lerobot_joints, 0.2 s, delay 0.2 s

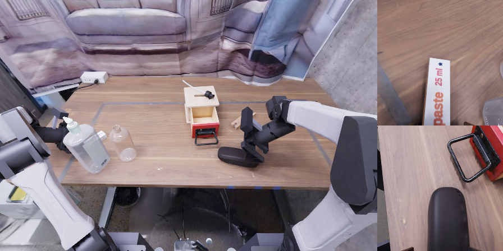R joints -1 97 67 -51 -36 -74, 316 -192 64, 13 58 -81, 97 -25 -3, 74. L joints 44 136 109 -68 47 77, 374 476 21, 47 -57 -68, -59 -77 24, 63. Camera -66 20 618, 69 1 -72, 1 -100 -1
{"right_j1.pos": -1.3, "right_j2.pos": 97.4, "right_j3.pos": 66.6, "right_j4.pos": -51.4, "right_j5.pos": -35.5, "right_j6.pos": -73.5, "right_grip.pos": 100, "left_j1.pos": 43.7, "left_j2.pos": 135.5, "left_j3.pos": 109.1, "left_j4.pos": -68.2, "left_j5.pos": 47.2, "left_j6.pos": 77.5, "left_grip.pos": 85}

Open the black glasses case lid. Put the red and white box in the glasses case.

{"right_j1.pos": 1.5, "right_j2.pos": 100.5, "right_j3.pos": 64.8, "right_j4.pos": -45.0, "right_j5.pos": -34.4, "right_j6.pos": -70.2, "right_grip.pos": 100, "left_j1.pos": 42.5, "left_j2.pos": 135.7, "left_j3.pos": 109.3, "left_j4.pos": -66.2, "left_j5.pos": 47.2, "left_j6.pos": 78.1, "left_grip.pos": 86}
